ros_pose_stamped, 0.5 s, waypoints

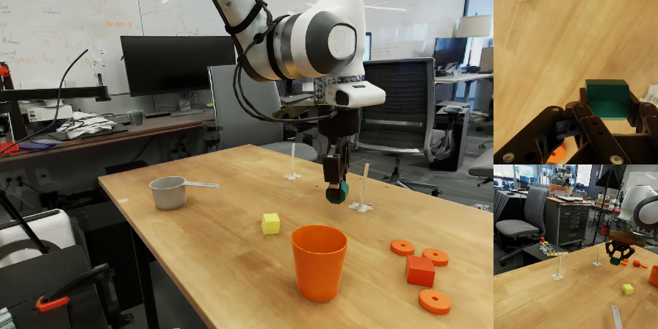R 645 40 71, 1 -2 -100, 86 50 0, 38. Camera 194 -352 313, 50 81 -30, 84 -54 -5
pose: {position: {x: 0.6447, y: 0.0400, z: 0.0713}, orientation: {x: 0.498, y: 0.867, z: -0.005, w: 0.010}}
gripper: {position: 0.0385}

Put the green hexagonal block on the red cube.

pose: {position: {x: 0.6130, y: -0.1178, z: 0.0879}, orientation: {x: 0.495, y: 0.869, z: 0.000, w: -0.002}}
gripper: {position: 0.0002}
